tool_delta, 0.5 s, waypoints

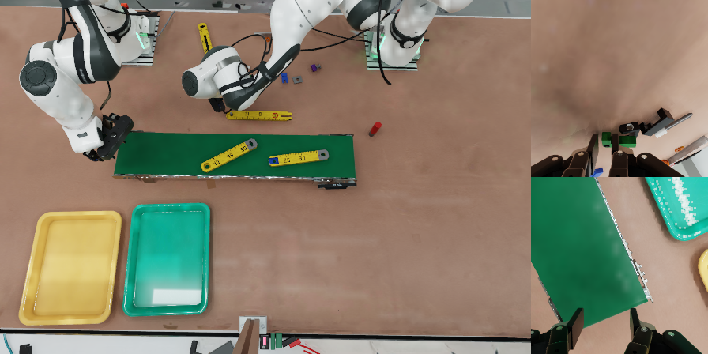R -435 874 380, 1 100 0, -44 1 -90, 53. L -45 1018 707, 45 74 51, -49 -27 83, 19. Camera 1036, 1 95 32, 100 -1 0

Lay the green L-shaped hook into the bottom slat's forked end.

R500500500500500500501 L498500499500500500501
